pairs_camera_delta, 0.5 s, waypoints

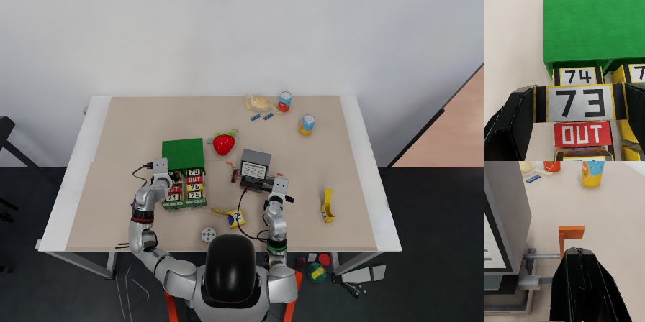R 144 78 1101, 22 -62 75, 97 22 -11, 0. L -282 50 1091, -9 -29 95, 100 -6 7, 62. Camera 1107, 2 -51 -86

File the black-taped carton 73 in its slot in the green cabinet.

R: position x=+0 y=+0 z=+0 rotation rx=+0.1 ry=+0.0 rz=+0.0 grip=+1 | L: position x=+6 y=-7 z=+2 rotation rx=+0.7 ry=-0.1 rz=-0.2 grip=-3
